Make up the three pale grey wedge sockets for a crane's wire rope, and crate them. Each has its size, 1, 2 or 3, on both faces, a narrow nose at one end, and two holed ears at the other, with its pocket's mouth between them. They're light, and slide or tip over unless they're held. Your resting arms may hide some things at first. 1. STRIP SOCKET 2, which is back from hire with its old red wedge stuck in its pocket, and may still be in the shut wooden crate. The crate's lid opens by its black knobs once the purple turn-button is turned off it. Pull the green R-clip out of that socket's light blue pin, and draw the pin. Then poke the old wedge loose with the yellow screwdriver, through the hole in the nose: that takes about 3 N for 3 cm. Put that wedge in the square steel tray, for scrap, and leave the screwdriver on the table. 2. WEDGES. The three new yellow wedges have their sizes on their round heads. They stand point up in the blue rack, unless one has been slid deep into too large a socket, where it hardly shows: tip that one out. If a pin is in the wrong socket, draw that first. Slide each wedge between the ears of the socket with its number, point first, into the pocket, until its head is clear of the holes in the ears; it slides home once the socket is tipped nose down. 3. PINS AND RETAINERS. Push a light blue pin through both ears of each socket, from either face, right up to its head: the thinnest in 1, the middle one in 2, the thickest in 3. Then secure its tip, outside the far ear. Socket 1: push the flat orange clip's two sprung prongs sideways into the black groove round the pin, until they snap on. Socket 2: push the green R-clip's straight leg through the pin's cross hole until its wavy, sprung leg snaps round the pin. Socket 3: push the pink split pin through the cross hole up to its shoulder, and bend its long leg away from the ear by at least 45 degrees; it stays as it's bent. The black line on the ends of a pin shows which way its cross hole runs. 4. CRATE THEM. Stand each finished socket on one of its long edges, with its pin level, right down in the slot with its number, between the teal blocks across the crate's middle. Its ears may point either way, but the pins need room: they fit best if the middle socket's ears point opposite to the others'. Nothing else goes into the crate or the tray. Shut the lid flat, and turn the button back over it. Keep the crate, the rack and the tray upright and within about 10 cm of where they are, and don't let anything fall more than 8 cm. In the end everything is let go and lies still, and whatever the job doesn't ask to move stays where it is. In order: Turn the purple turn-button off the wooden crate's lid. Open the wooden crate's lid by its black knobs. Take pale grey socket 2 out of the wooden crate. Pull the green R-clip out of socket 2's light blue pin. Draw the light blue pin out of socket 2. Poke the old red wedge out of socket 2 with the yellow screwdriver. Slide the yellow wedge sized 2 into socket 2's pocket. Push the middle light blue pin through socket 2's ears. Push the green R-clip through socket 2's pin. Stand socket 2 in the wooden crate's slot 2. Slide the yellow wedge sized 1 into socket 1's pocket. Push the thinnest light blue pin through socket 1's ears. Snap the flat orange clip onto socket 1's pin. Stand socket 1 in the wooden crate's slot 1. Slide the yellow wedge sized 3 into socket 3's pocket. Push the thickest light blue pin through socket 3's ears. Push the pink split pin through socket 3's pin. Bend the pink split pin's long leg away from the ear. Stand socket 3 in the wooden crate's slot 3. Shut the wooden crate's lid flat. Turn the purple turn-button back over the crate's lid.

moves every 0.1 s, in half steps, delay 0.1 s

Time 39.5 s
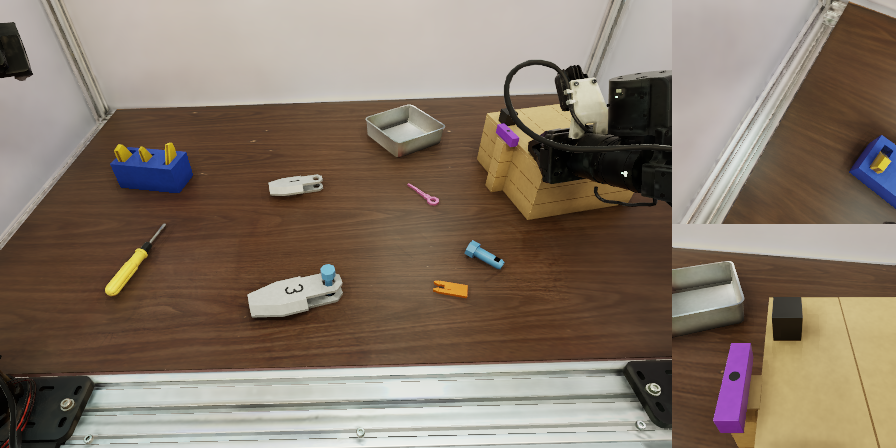C542 R570589393481539590598501520020 L376554388464570562588504547088

R483498510500514500500
R478498515500522500500
R468498520498524502500
R464498520498524502500
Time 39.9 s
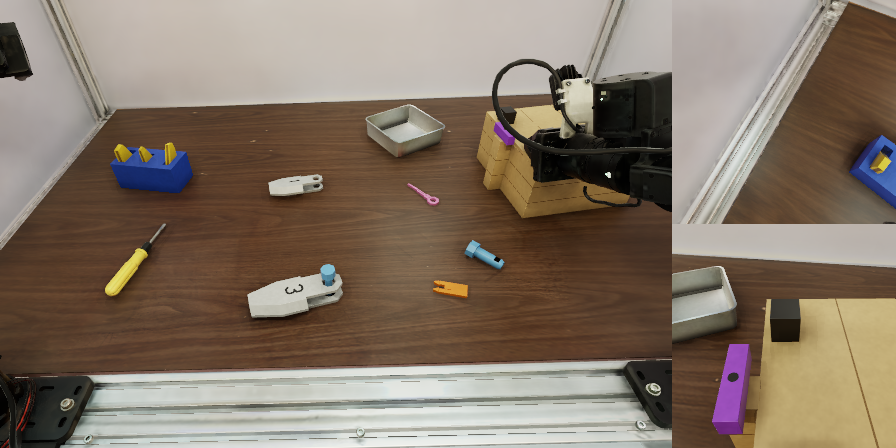C542 R568589395488538592599500513020 L376554388464570562588504547088

R460498521498522502500
R456498519496520502500
R458498517496518502500
R461498513494514503500
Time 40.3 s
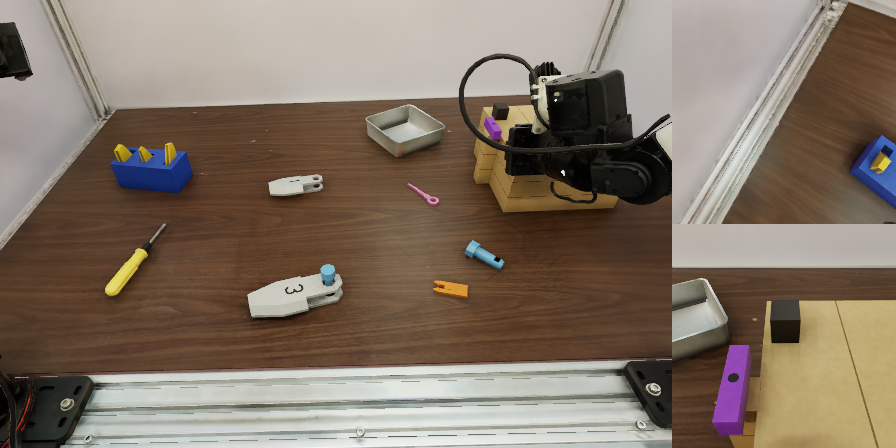C542 R563589399500537593600500500020 L376554388464570562588504547088

R468500506494508503500
R476500501
R482500498
R484500498
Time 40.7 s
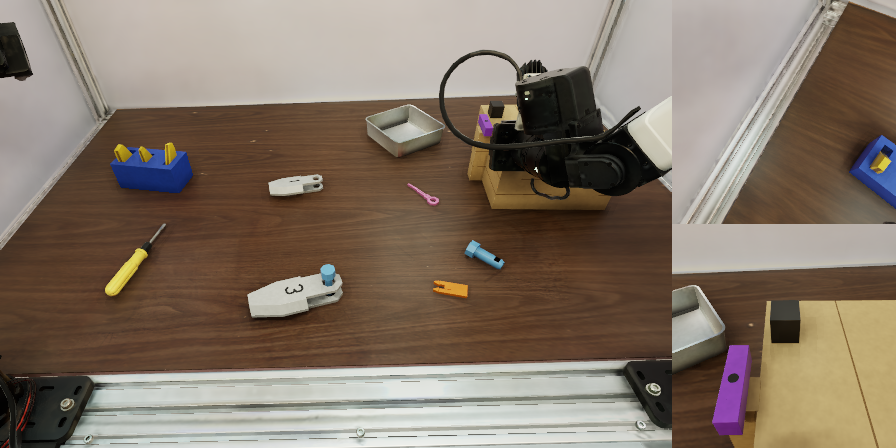C542 R561589400506537593600500494020 L376554388464570562588504547088

R484500498
R484500498
R486500498496496500500
R487502495496494498500
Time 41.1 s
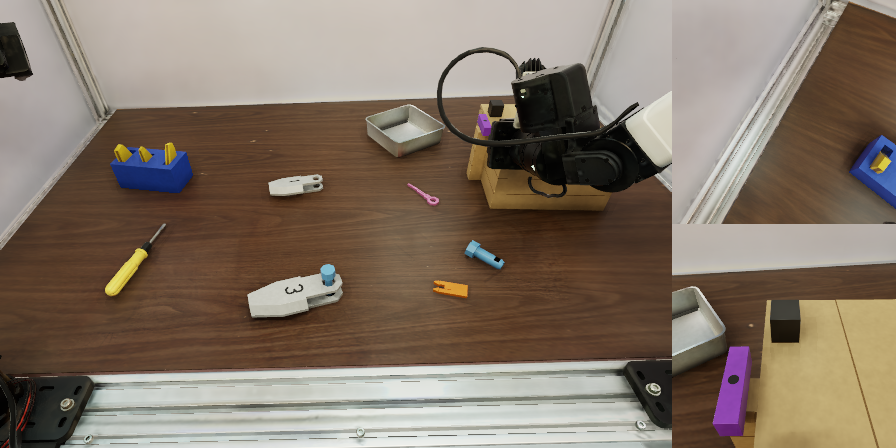C542 R560589401507538592600501492020 L376554388464570562588504547088

R489502495498494498500
R490502497498492498500
R490502497498494498500
R492502497500494498500
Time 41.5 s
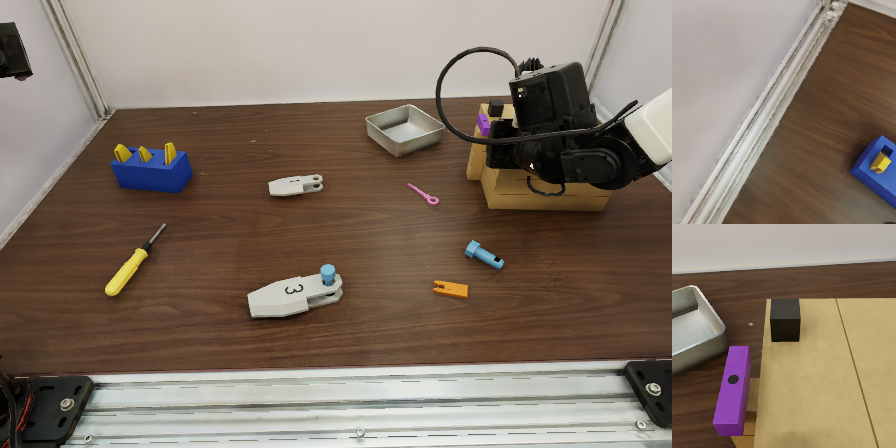C542 R560589400507538592600501492020 L376554388464570562588504547088

R492502497500494498500
R492502497500494498500
R494502497
R494502497
R494502497
R494502497
R494502497
R496500498
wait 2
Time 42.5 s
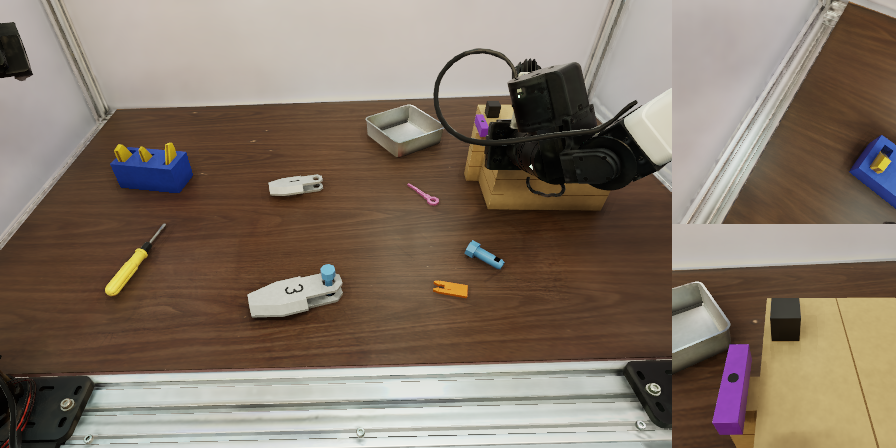C542 R559589400506539592600500494020 L376554388464570562588504547088

hold
hold
hold
hold
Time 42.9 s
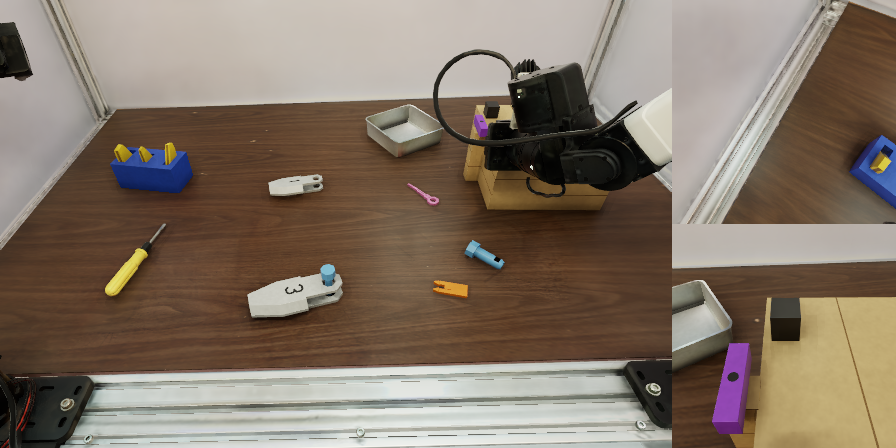C542 R559589400505539592600500495020 L376554388464570562588504547088

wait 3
R504498500
R506490501501502506500
R508484501501504512500
R512464501499502528500
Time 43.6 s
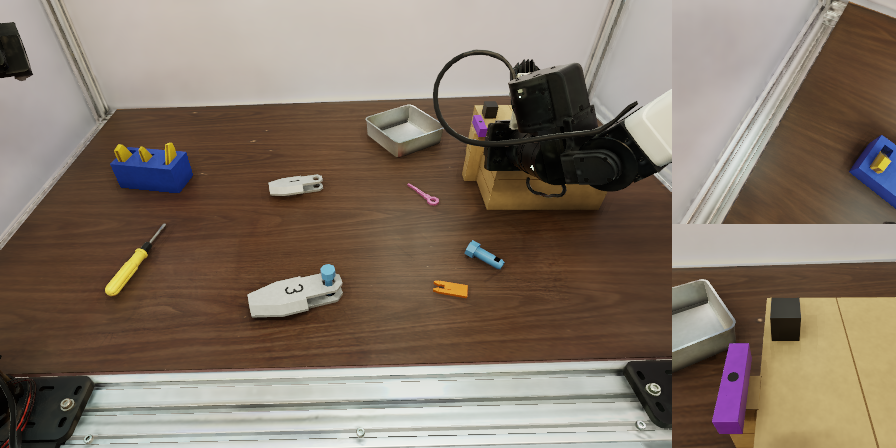C542 R559589400504539592600500496020 L376554388464570562588504547088

R516448500499504542500
R524428501499504557500
R530422500499504563500
R538420501498504567500
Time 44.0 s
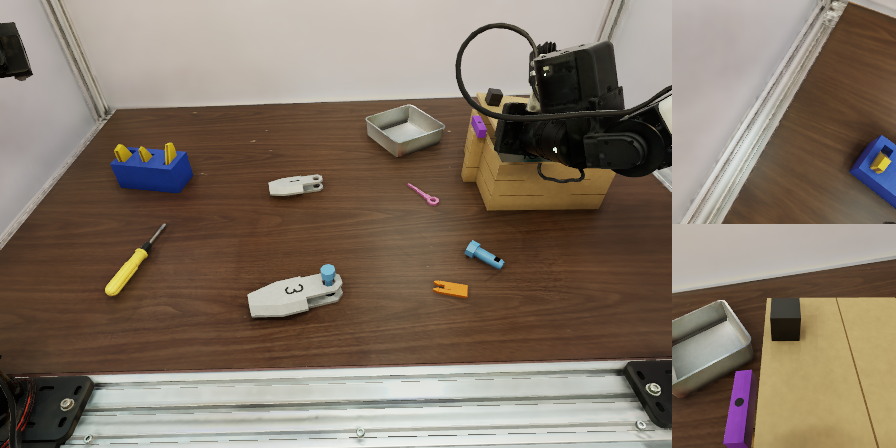C542 R560582399495538592598518498020 L376554388464570562588504547088

R545420503498506569500
R553422504498506571500
R557424505497508573500
R563426506497508575500
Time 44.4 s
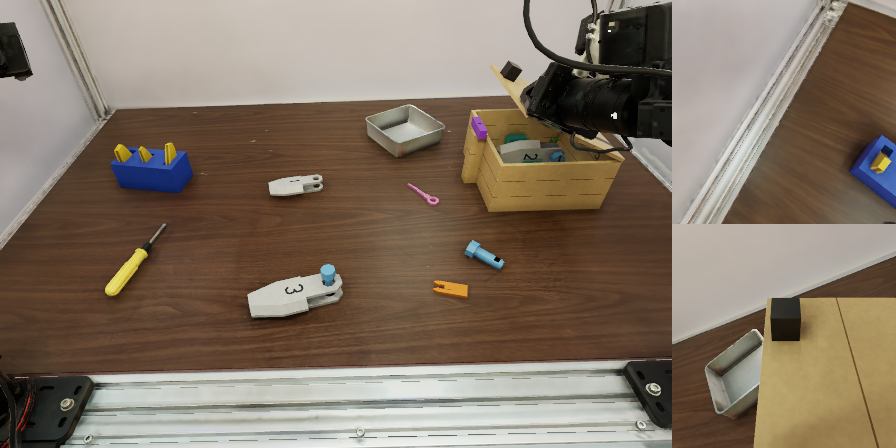C542 R565570399481534592588547500020 L376554388464570562588504547088

R567426506497508577500
R575432507495508577500
R579436507495508577500
R586444508495508577500
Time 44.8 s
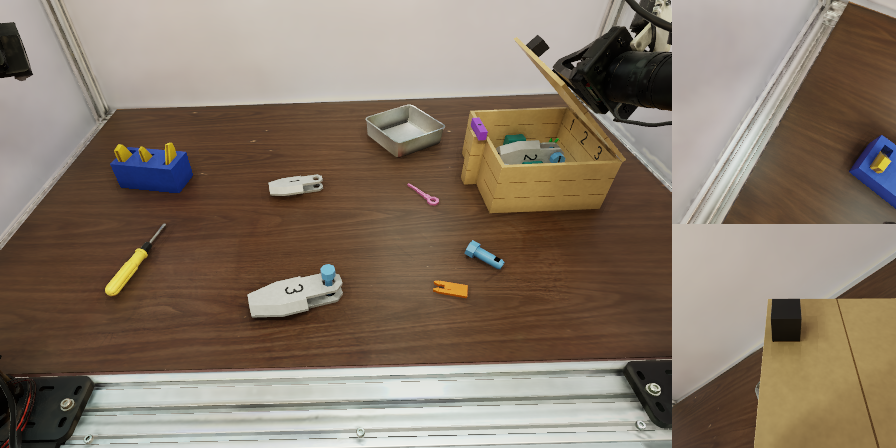C542 R573561398470526592570572502020 L376554388464570562588504547088

R592450507495508577500
R595458507495508579500
R599464504495508579500
R597474504497508575500
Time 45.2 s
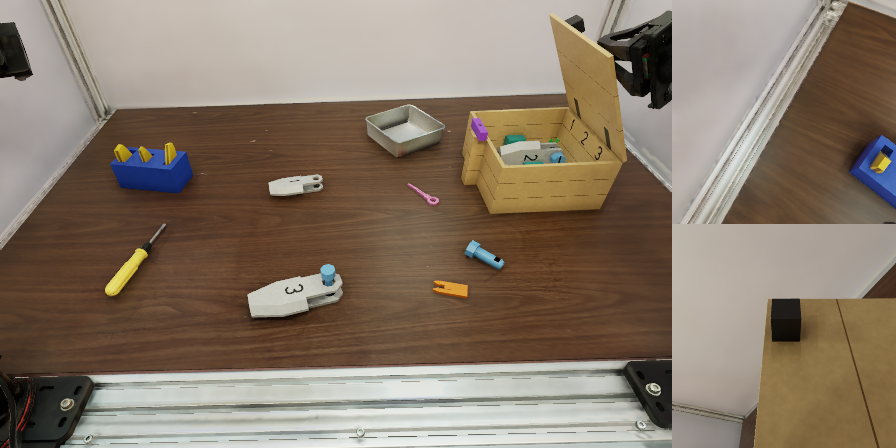C542 R585554398463516592543590501020 L376554388464570562588504547088

R597482506497506573500
R587492506496508563500
R577500507497508555500
R567504506496508547500
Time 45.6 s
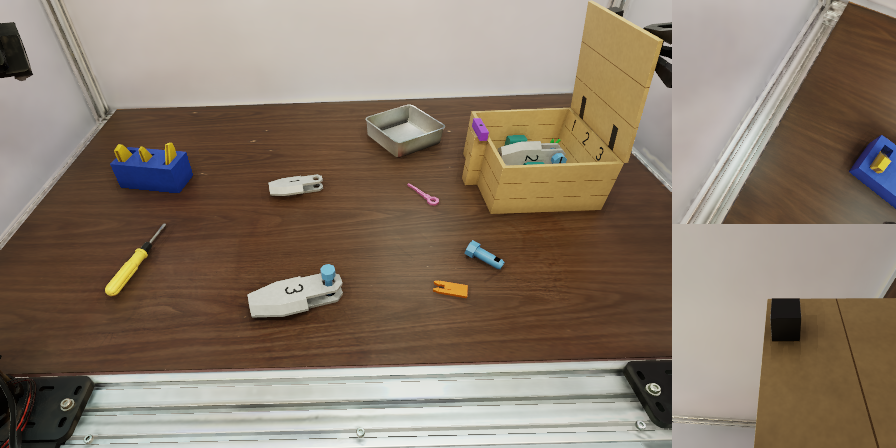C542 R597551398461506592515599500020 L376554388464570562588504547088

R563506504495508545500
R553508504496508537500
R545508505496508531500
R535508504495508525500
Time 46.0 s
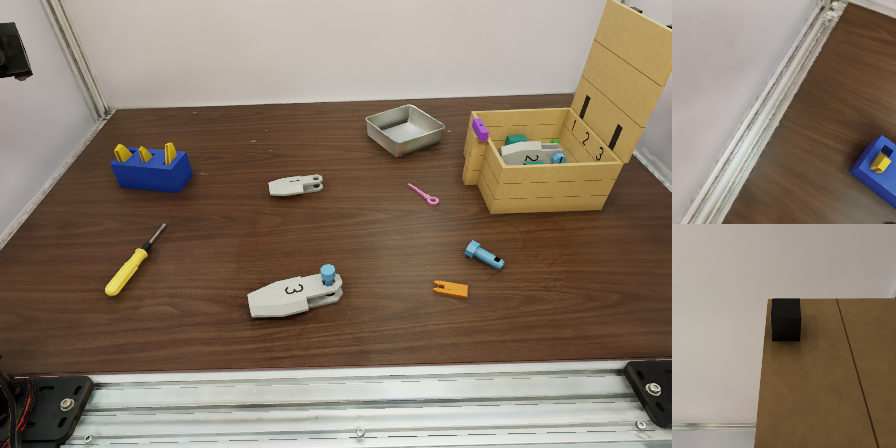C542 R603551398460500592500600500020 L376554388464570562588504547088

R531506504494510519500
R527506503496510517500
R527506505496510515500
R527506505496510515500
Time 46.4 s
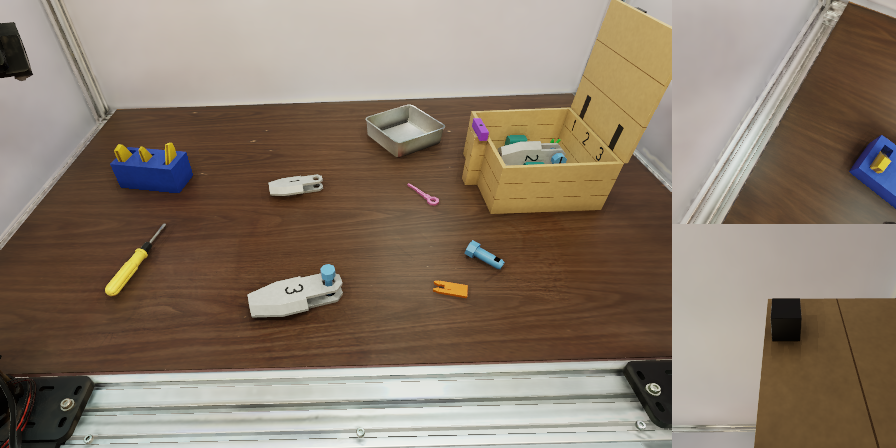C542 R604551398460499592498600500020 L376554388464570562588504547088

R527506505494510515500
R523506503494508515500
R519506504495508513500
R517506504495508511500
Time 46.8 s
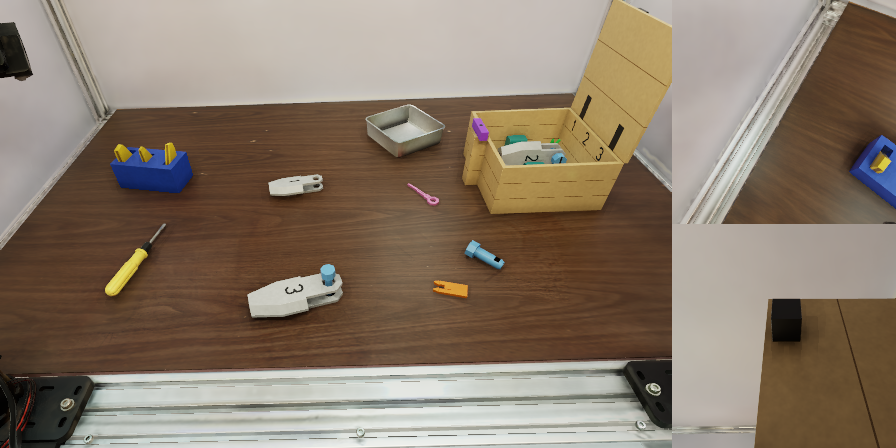C542 R605551398461498592495600500020 L376554388464570562588504547088

R513506505495506509500
R508504503495506507500
R508504503497504504500
R506504503497504504500
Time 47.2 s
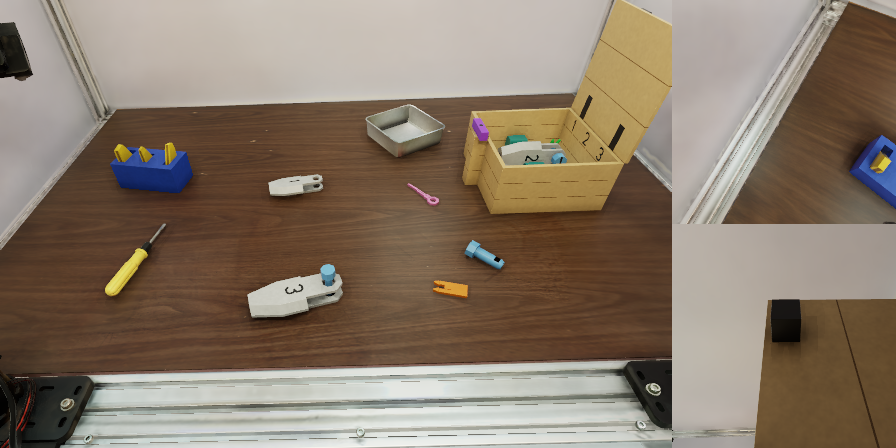C542 R606551398461497592493600500020 L376554388464570562588504547088

R506504503496504502500
R504504503
R504504503
R504504503
R506504503
R506504503
R504504503
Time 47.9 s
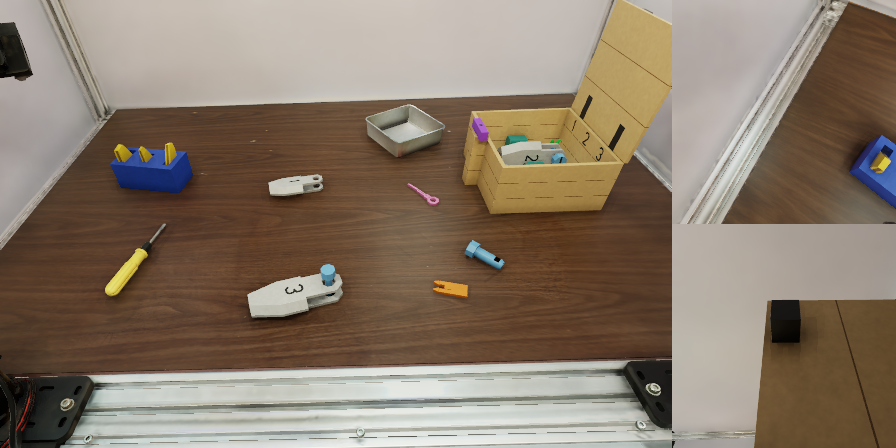C542 R607551398462497592492600500020 L376554388464570562588504547088

R504504503
R504504502
R504504502
R502504502
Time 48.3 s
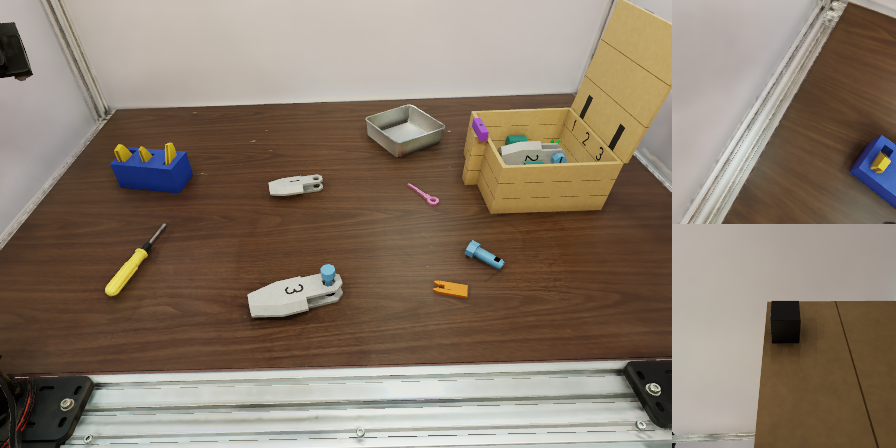C542 R607552398463497593492600499020 L376554388464570562588504547088

hold
R502504502
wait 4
R502502502498500500532
R500502502498500500532
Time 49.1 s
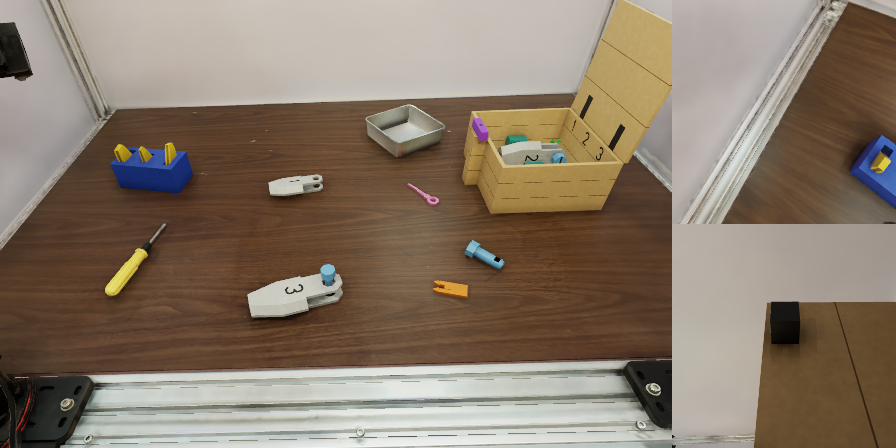C542 R608552398464498593491600498024 L376554388464570562588504547088

R496498498502496500523
R485484496507490495500
R483480494509488495500
R483480494509488495500
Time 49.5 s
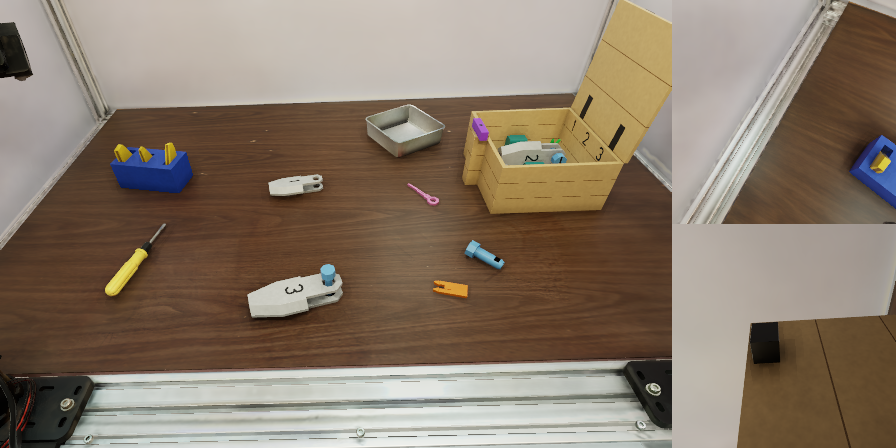C542 R609554399468502595488599494051 L376554388464570562588504547088

R485480496509490495500
R489482495509492495500
R493486495507496495500
R501494490
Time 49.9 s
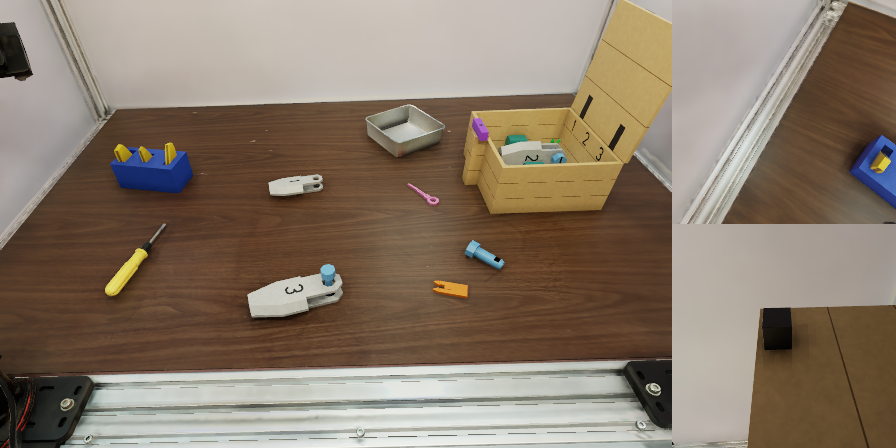C542 R608552399464499593490600498051 L376554388464570562588504547088

R506500485
R513504476
R516504468
R511506456502502500500
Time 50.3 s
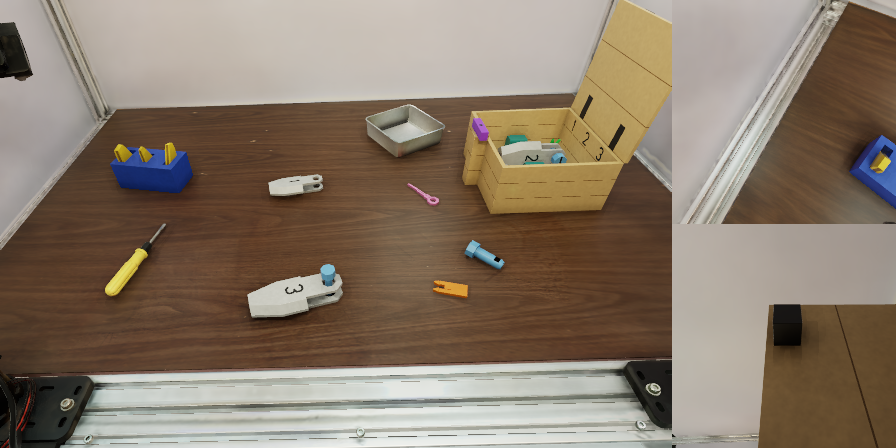C542 R609551397463497593492600500051 L376554388464570562588504547088

R504512451
R493522444
R489526441493498507500
R485526439493498507500
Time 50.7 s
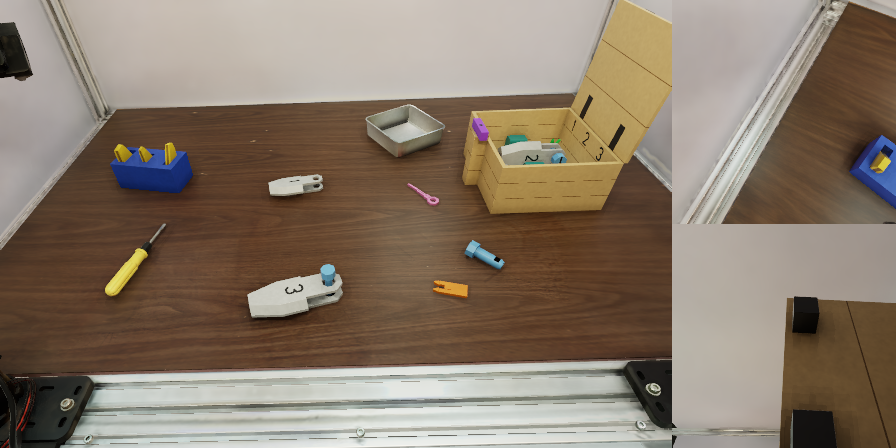C542 R610548391464494593495600504051 L376554388464570562588504547088

R483530440489498509500
R465534448488492503500
R450534456490484497500
R420526471496472480500
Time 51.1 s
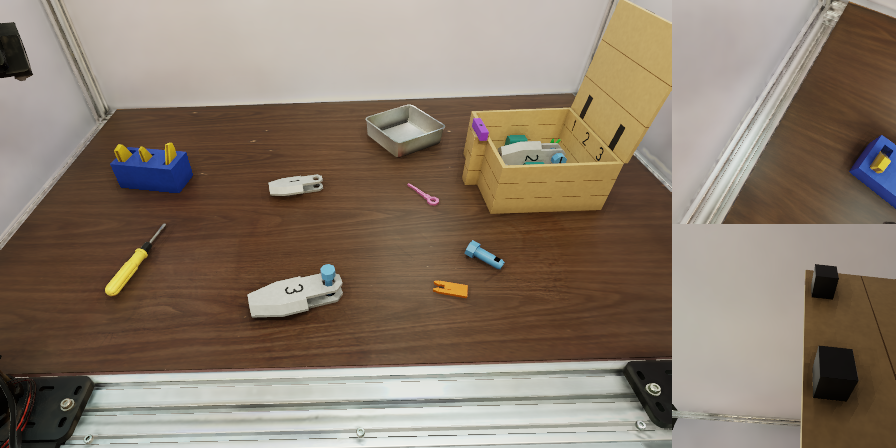C542 R607545382461492592500600508051 L376554388464570562588504547088

R401522482502464468500
R376510491510454452500
R370490494521450441500
R377472497532454432500
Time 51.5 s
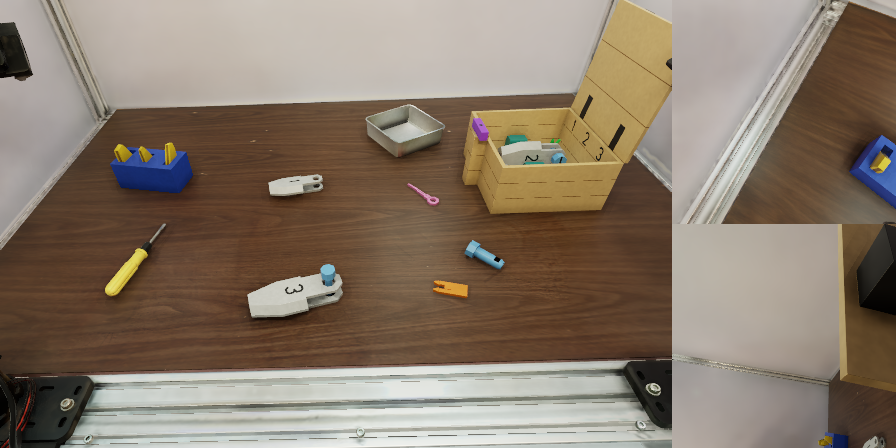C542 R591544379442495581514598516051 L376554388464570562588504547088

R385474498536458429500
R402490510536466429500
R420506524532474430500
R439524542528482430500
